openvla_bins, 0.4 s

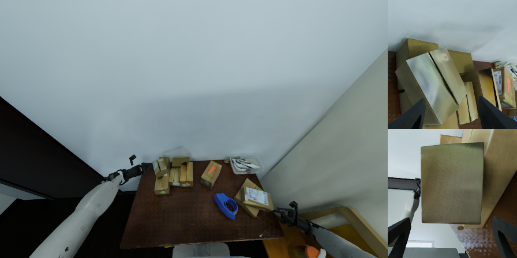R 520 518 685, -85 -30 43, 11 70 71, 89. L -317 262 764, 57 -8 82, 74 -39 -55, 55. Base. Camera 932, 0 -74 -67

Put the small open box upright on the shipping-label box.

134 128 124 128 128 127 255 129 130 128 128 129 128 158 128 128 128
